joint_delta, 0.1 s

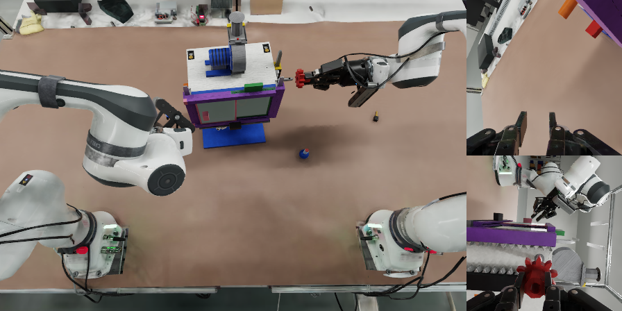R joints 12 6 -6 -138 91 89 120, 428 -202 325, -11 99 -1, -10 0 99, 24. L joints 71 30 -146 -152 65 91 -67, 294 284 287, 65 40 -65, -32 -63 -70, 27. Camera -51 23 935, 35 0 -94, 0 -100 -1

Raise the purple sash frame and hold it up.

R500500500500500500500476 L457359506556521537487499
